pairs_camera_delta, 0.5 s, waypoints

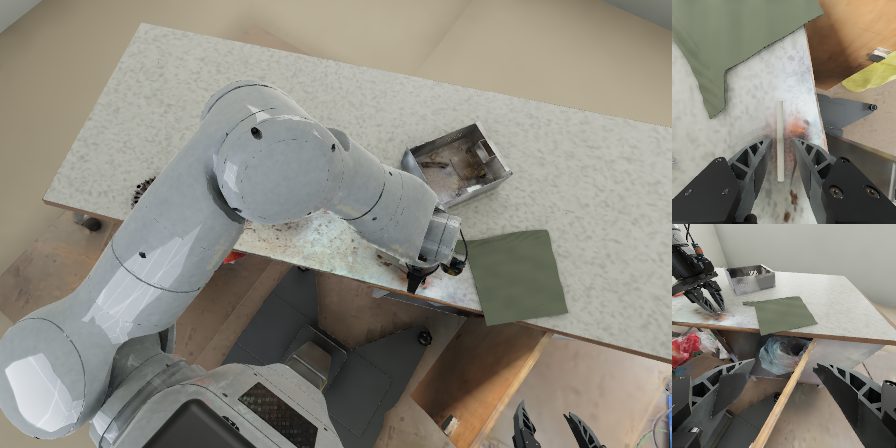R 386 351 572, 17 -59 79, 98 17 -9, 79. L 201 108 737, 23 38 90, -40 88 -27, 25. Camera 757, -1 -29 -96

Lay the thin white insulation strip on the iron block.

L: position x=+1 y=-1 z=+6 rotation rx=+0.2 ry=+0.2 rz=+0.0 grip=-1
